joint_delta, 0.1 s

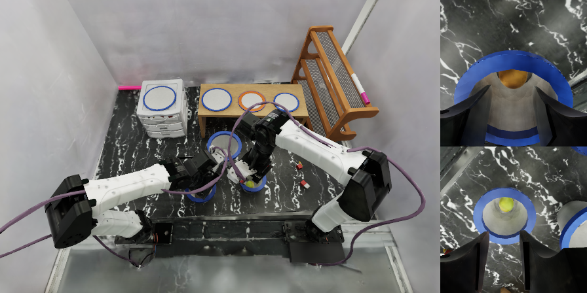R joints 45 91 78 -79 -24 -96, 174 -88 157, -30 27 -92, 65 76 2, 37. L joints -56 75 45 -37 -7 -16, 153 94 78, 32 -25 -91, -63 -78 0, 47. Camera -122 11 846, 51 2 -86, 0 -100 -2

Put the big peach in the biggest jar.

R500500500500500500501 L503487543423505502499
